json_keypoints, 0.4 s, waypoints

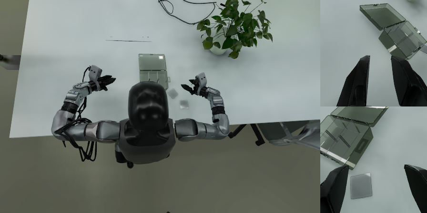R 283 -241 103, 60 59 -54, 52 -80 -29, 64. L 293 160 122, 56 -72 -41, -59 -69 41, 25. Camera -70 53 926, 25 -16 -95, -4 -99 16
{"right": {"points": [210.3, -312.1, 167.4, 260.8, -207.8, 115.2, 304.7, -274.9, 90.9]}, "left": {"points": [225.4, 246.2, 171.0, 279.3, 144.1, 131.2, 306.0, 175.2, 112.9]}}

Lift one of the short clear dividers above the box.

{"right": {"points": [196.9, -271.5, 167.4, 229.5, -181.9, 83.5, 278.1, -248.5, 72.6]}, "left": {"points": [227.5, 260.2, 167.5, 279.2, 156.2, 129.6, 307.1, 187.1, 110.5]}}
